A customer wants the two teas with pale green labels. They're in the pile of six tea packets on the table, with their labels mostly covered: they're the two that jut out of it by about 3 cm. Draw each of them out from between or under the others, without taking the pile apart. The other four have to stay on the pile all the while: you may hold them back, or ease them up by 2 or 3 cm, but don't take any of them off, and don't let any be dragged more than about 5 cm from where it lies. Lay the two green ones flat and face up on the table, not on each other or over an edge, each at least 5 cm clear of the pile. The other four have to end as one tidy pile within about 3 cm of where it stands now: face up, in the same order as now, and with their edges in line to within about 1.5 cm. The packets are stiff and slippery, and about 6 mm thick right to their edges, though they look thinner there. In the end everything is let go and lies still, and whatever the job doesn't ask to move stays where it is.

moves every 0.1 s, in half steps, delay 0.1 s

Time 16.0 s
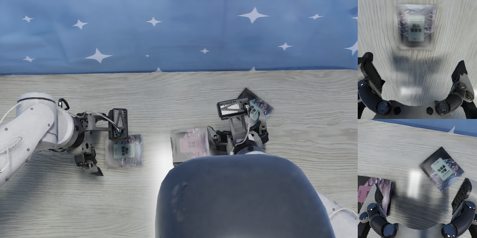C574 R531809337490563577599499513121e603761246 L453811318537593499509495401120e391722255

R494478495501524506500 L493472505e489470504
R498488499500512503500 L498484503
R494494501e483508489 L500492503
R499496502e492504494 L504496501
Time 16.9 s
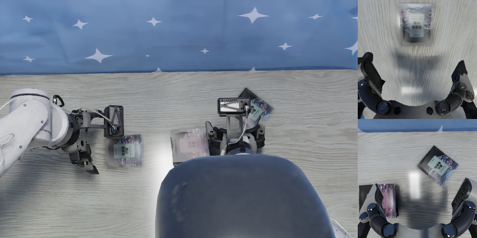C574 R530806336497563577600502503121e596765242 L452807318537593499509496400120e389718255

hold
hold
hold
hold
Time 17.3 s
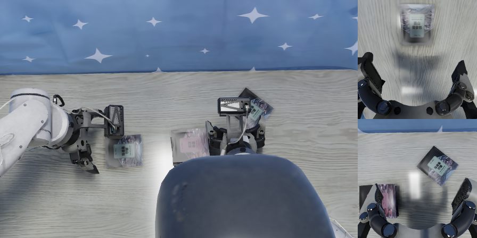C574 R531806336497563578600502503121e596765242 L452807319537593499508496400120e389718255

hold
hold
hold
hold
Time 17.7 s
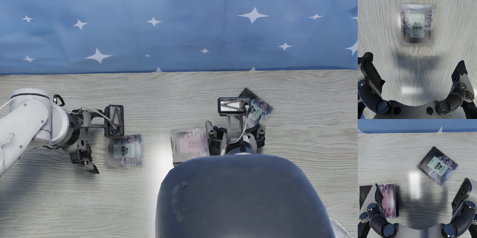C574 R531806336497563578600502503121e596765242 L452807319537593499509496400120e389718255

hold
hold
hold
hold
